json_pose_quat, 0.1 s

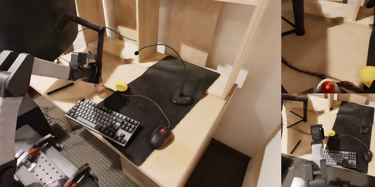R 560 180 73, 81 26 -52, 31 -95 0, 55. Camera 78 -477 628, 62 45 -65, 58 -81 -1
{"arm": {"position": [0.560, 0.180, 0.073], "rotation": [0.075, -0.862, -0.139, -0.482], "gripper": 0.055}}

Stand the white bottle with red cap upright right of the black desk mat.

{"arm": {"position": [0.566, 0.182, 0.066], "rotation": [0.075, -0.861, -0.138, -0.484]}}
